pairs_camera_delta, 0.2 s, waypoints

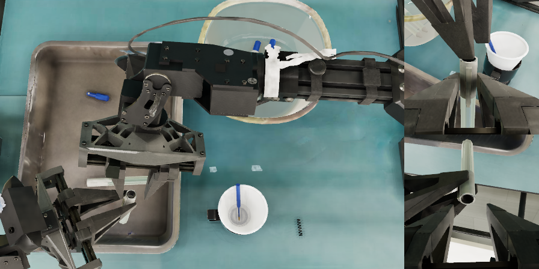R -93 76 600, -23 66 71, 97 9 23, 30. L -109 97 630, 85 -29 43, 45 83 -33, 14. Camera 812, 0 -26 -97

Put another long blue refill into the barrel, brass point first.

R: position x=-1 y=-6 z=-1 rotation rx=+0.1 ry=-0.2 rz=+0.6 grip=+1 | L: position x=+0 y=-1 z=+0 rotation rx=+0.1 ry=+0.3 rz=-0.2 grip=-14
